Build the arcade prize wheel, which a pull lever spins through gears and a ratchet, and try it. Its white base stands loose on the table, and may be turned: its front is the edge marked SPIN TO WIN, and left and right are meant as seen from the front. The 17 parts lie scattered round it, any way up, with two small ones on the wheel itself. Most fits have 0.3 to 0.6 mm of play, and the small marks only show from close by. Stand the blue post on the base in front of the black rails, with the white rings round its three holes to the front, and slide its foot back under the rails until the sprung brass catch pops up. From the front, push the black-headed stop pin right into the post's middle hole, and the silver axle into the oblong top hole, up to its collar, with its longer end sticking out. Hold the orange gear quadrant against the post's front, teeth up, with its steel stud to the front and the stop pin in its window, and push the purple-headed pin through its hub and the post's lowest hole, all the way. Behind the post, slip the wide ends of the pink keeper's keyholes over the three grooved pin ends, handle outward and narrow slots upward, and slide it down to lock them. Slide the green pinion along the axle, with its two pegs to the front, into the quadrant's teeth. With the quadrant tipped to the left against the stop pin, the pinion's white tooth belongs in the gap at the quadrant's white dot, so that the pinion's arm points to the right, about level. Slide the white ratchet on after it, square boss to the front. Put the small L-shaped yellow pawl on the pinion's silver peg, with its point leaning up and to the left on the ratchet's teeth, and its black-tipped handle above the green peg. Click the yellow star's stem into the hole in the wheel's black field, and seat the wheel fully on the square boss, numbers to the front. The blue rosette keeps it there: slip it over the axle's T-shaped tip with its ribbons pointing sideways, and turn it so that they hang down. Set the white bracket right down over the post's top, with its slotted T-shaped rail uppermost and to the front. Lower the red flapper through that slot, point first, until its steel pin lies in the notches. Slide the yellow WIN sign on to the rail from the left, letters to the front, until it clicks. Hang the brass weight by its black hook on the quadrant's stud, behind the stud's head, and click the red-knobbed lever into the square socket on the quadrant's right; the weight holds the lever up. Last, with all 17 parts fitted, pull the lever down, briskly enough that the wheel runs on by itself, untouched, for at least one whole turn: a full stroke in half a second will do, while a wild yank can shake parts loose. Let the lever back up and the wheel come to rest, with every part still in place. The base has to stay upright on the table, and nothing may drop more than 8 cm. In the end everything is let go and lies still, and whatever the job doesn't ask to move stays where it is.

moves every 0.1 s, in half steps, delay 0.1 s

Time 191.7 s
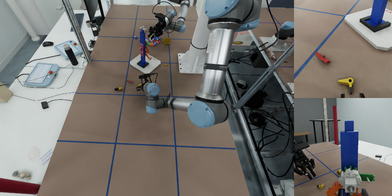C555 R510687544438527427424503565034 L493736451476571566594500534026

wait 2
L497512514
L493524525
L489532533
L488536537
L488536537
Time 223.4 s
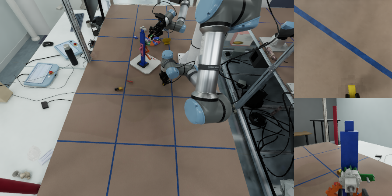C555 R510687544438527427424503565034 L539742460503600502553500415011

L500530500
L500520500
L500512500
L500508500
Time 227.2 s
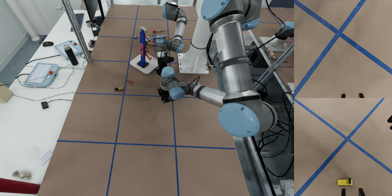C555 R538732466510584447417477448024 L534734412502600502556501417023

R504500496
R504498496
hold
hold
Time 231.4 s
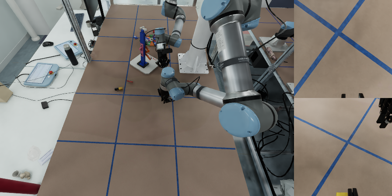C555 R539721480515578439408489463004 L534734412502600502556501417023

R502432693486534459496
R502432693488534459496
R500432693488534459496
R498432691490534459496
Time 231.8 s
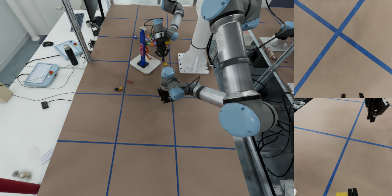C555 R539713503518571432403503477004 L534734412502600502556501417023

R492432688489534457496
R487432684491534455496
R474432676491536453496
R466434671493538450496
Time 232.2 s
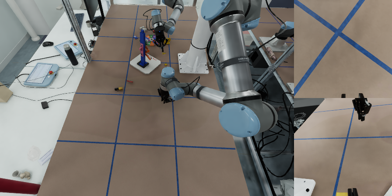C555 R538705525520565426402519491004 L534734412502600502556501417023

R448436654495542448496
R432438640498544444496
R409446610500546440496
R390452586501548438496
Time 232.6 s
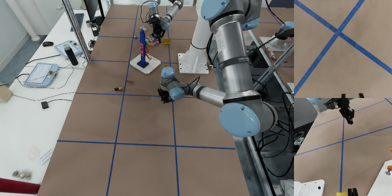C555 R532697544520558421408540507004 L534734412502600502556501417023

R373462556503548435496
R362466529505548435496
R363472512505544437496
R368476504506542441496
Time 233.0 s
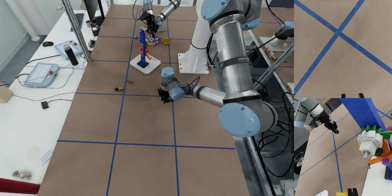C555 R517691551518554418425562524004 L534734412502600502556501417023

R383480496507534449496
R399484493506528457496
R416488483505520469496
R429490473502514478496
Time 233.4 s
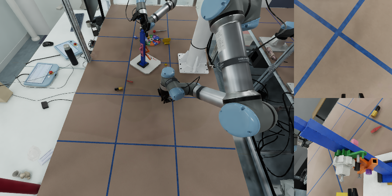C555 R503689551517552417445575536004 L534734412502600502556501417023

R445494470501508486496
R454496469501504492496
R469500477
R482500484
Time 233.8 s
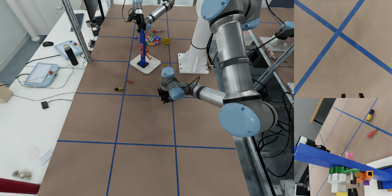C555 R495688548517552416452579538004 L534734412502600502556501417023

R491502491
R496502496
hold
hold
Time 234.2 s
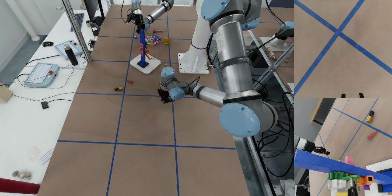C555 R494688546517552416452579539004 L534734412502600502556501417023

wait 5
R500500498
R500500496502496500496
R497500494504494500496
R495500492504494500496
R493500491504494500496
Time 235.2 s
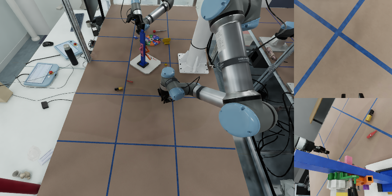C555 R493688546519552417452579539004 L534734412502600502556501417023

R491500491
R491500491
R491500491
R493500491
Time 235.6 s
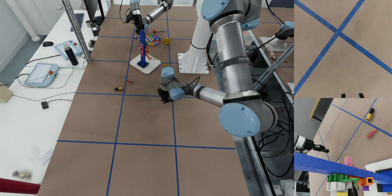C555 R493688545520553418452578539004 L534734412502600502556501417023

R493500491
R493500491
R493500493
R493500491
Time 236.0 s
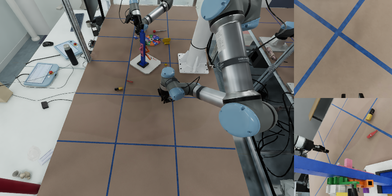C555 R492688544521553418452578539004 L534734412502600502556501417023

R493500491
R491500489
R491500489
R491500487
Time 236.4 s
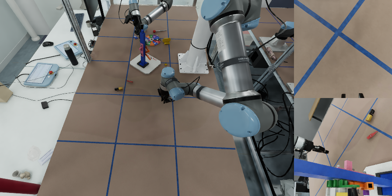C555 R491688543521554418452578539004 L534734412502600502556501417023

R491498487
R493498491
R495498494
R498500496
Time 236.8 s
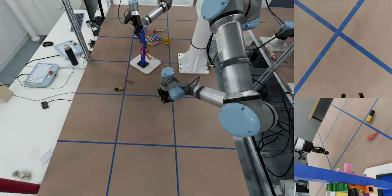C555 R490688541521554418452578539004 L534734412502600502556501417023

hold
hold
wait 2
R500500500500500500514
R500500500500500500513
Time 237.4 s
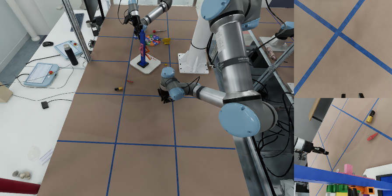C555 R489688541521554418452578539004 L534734412502600502556501417023

R500500500500500500513
R500500500500500500513
R497490514500500500508
R493482527
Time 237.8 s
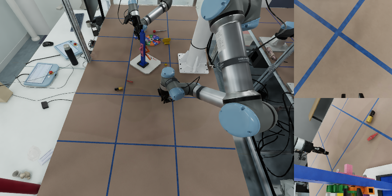C555 R489688541521554418451578539018 L534734412502600502556501417023

R490472543
R488466556
R488468554
R489472549
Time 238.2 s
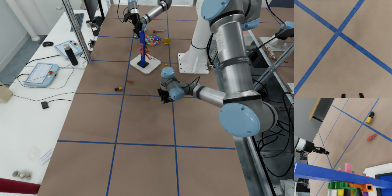C555 R488685545521553418451578539017 L534734412502600502556501417023

R492480535
R496488523
R497494514
R499496508
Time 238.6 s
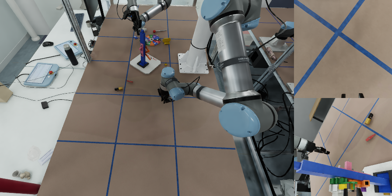C555 R487682549521553418451578539017 L534734412502600502556501417023

R501498506
R500500504
hold
hold
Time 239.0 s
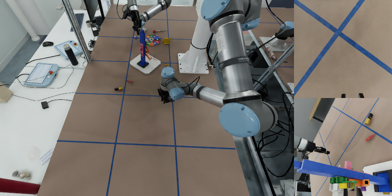C555 R487682550521553418451578539017 L534734412502600502556501417023

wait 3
R491510509500502502500 L504500518502496500500
R482520520501502506500 L506500536502492500500
R464544542503504512500 L512500575506482501500
R446566562506506515500 L515500609510474503500
R430586584508508521500 L521502641514464503500
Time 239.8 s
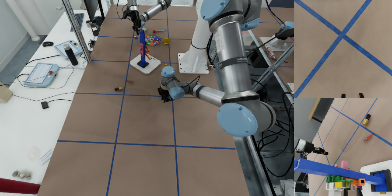C555 R485684552519554418450577540017 L535734415502600503559502419023

R418602599510508523500 L525502664516458502500
R413610608513508525500 L527502678518452502500
R409612610513508527500 L530502686520450502500
R415606606513508525500 L530500690522446500500
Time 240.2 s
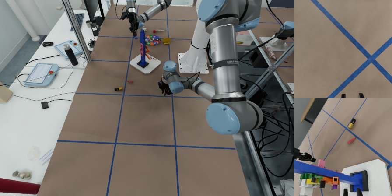C555 R476695563511559420445571544017 L537734433499600509571507430023

R420598597512506523500 L530500692524444497500
R432584584512504519500 L530500692526444497500
R441572573512504517500 L530500692528442495500
R455556555509502513500 L530502692527440493500
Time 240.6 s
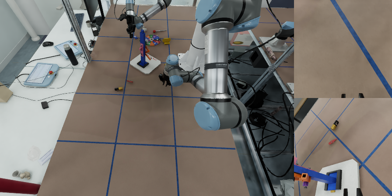C555 R467707575503563423440563549017 L540734456496598518585513449023

R466542542507502509500 L530502692529440491500
R477528529505502506500 L530502692531438489500
R486518518 L530502692531438489500
R491510509 L532502690533438487500
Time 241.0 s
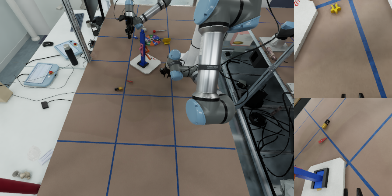C555 R463713581500566425437559551017 L544735479493596529595515473023

R494504503 L532500690533438485500
R496502500 L529500676530442483500
L527500666530446483500
L523500642526454483500
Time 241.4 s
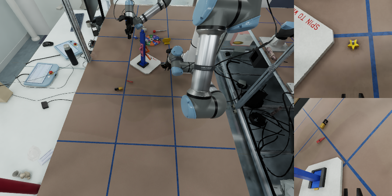C555 R462714582499566425437558552017 L547735501490592539599511500023

L521500622523460486500
L516500595519468488500
L513500571513476491500
L509500547509484493500
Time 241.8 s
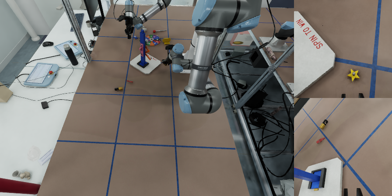C555 R462714581499566425437558552017 L549735516488588546598504518023

L507500529506490495500
L504500516504496498500
L503500510
L503500506
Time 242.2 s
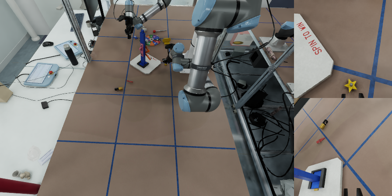C555 R462714581499566425437558552017 L550735520488587548597501523023

L502498504
hold
hold
hold
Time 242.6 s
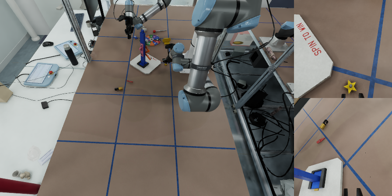C555 R462713581499566425437558552017 L550735521488587548597501523023

hold
L497504514502498500500
L493510529
L490518535504498502500
L488526537
L487530533
L489534529
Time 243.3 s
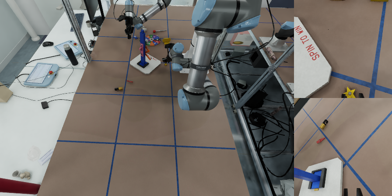C555 R462714581499566425437558552017 L550737524487586549597500524023

L490532523
L490530519
L492526515
L491524513
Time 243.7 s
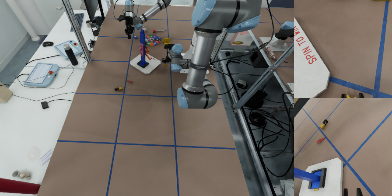C555 R462714581499566425437558552017 L549741528487586550597501524023

L493516509
L492512505
L494506501500500500477
L494504499500500500477
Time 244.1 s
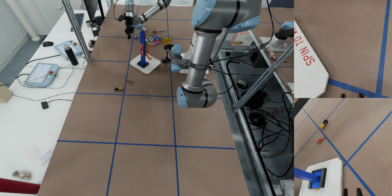C555 R462714581499566425437558552017 L549743529487586550597501524023

L496502498500500500477
L496502498
L496500498500500500491
L498500498500500500495
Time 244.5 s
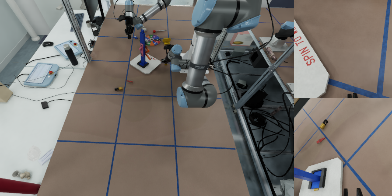C555 R462714581499566425437558552017 L548743529487586550597500524005

L498500498500500500495
L500500498500500500495
hold
hold
R510484497499498506527 L500480500
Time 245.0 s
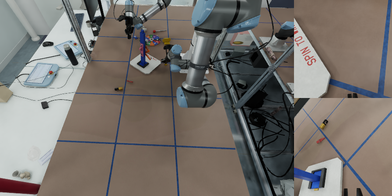C555 R462714581499566425437558552017 L548743529487586550597500524005

R519470494495498511527 L502460500
R541436486490494523527 L500434502
R560410480487492532527 L498414504502498498495
R582382473482490540517 L493396507510488495495
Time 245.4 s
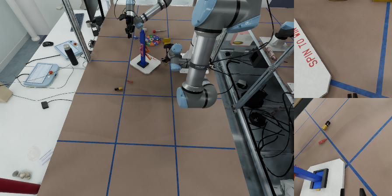C555 R464710581497565424434556550035 L548739529487586550597500524005

R597362470479488546500 L487384511517480490495
R605348467475488551500 L478362518528466483495
R611338466473488553500 L468344523538456478495
R613334466471490553500 L461328528547448471495
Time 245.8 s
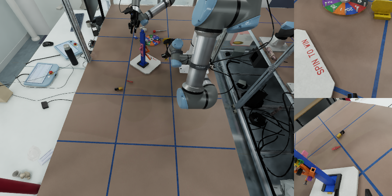C555 R474695577489557419423547543044 L546726530486583554595495531005

R615332466471490553500 L457318531553444466495
R615332466469490551500 L455312533557444464495
R615330466469490550500 L453308533558444462495
R615330466467492548500 L453308533558446460495
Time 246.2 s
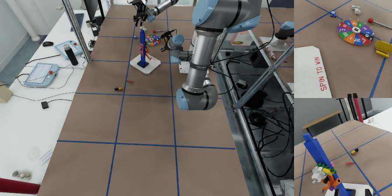C555 R487675573482544412412533535044 L542705534483573567584475548005

R615330466467492546500 L453306533560450458495
R617330466464494544500 L453306533560452456495
R617330468464494542500 L453304533561456453495
R615332468462494540500 L453304533563458451495
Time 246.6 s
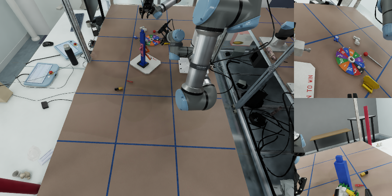C555 R501655569478528406406519528044 L536683538478558578566450556005

R613334470462494538500 L453304533563462451495
R606346471463496534500 L453304533563466449495
R598356474467496528500 L453304533565468449495
R582378477470496523500 L453304533565472449495
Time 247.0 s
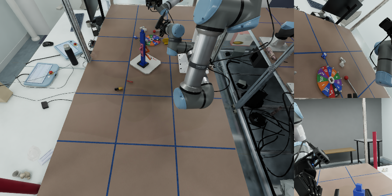C555 R514636565477509403403508524044 L530660542474541587544425549005

R570394481474498519500 L453306533565476449495
R555420486479498514500 L457316529561480453495
R543438489485498510500 L459328526558484456495
R527460493490498505500 L466352524550490463495
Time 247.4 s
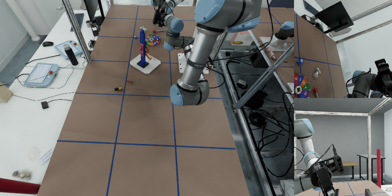C555 R523623563478497403402502522044 L524637546471523593522407530005

R518474496494500503500 L470372519543492467495
R510486497 L478402516534496474495
R506492499 L483424512526496481495
R504496500 L489450509517498488495
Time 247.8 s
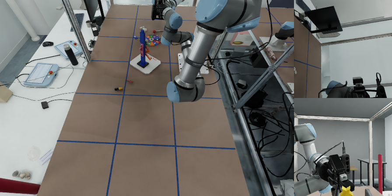C555 R525619562478493403402501522044 L521621548470510595508401513005

L492470505511498493495
L496484502506500495495
L498490502
L498494502
